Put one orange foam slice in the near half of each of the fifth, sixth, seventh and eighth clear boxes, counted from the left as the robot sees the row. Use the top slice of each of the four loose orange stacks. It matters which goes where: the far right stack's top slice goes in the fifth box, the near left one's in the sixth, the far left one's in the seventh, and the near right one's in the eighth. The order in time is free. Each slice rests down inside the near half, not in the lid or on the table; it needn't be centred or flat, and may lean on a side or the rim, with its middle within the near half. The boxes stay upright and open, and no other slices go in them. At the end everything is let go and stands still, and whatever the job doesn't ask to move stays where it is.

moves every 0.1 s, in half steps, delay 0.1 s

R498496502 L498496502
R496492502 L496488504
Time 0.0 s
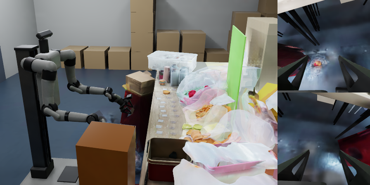C520 R474726623571566477489478403089e359672649 L488726765575566504488520403089e371671768

R493476507504498502500 L487476515498498500500
R487468509 L478468526496496502500
R482448518506496503500 L466446540494494503500
R477436526510496503500 L454430547492492503500
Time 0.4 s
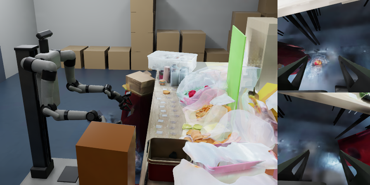C520 R473720625571567478489479403090e358672648 L485719769574567505490518402089e367672770

R475418531512494503500e478508500 L447422556492492503500e453508517
R473414531513494505500e484506502 L445422556492492503500
R471412527511496505500 L443422554490490503500
R475410531510494503500 L445420552490492503500
